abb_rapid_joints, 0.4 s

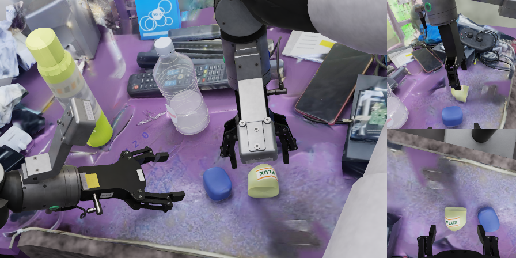R joints 97 24 -125 -73 3 -53 61, 409 -135 91, -23 -2 -97, -11 99 0, 69. L joints 10 15 13 -112 12 27 -53, 371 2 95, 39 -77 -50, -89 -45 -2, 70. Camera 6 -207 731, 56 22 -79, 12 -97 -19
T_ROB_R: MoveAbsJ [96.5,23.6,-125.1,-73.0,2.9,-53.4,61.5], vmax, fine, tool0;
T_ROB_R: g_MoveTo 69.1;
T_ROB_L: MoveAbsJ [10.5,15.2,13.4,-112.2,11.6,26.7,-53.5], vmax, fine, tool0;
T_ROB_L: g_MoveTo 69.6;

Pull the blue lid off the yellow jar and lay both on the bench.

Stop;
